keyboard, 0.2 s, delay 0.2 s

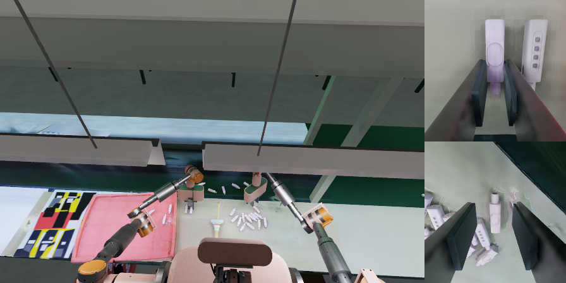R 251 1188 651, 7 99 -8, 80 -1 60, 31. L -114 1227 643, -1 98 -20, -100 0 4, 13. Camera 1242, 0 72 69, 100 -1 0

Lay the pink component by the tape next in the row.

R> d1 f3 s1 L> a2 f1 w1 l1 z13
